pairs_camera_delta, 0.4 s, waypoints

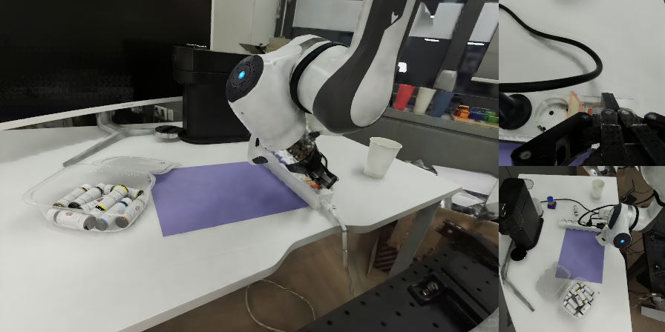R 169 39 592, 52 47 71, 51 50 -70, 0. Camera 321, 11 -90 -43

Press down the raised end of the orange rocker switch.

position x=-5 y=+6 z=+10 rotation rx=+0.3 ry=+0.1 rz=-0.6
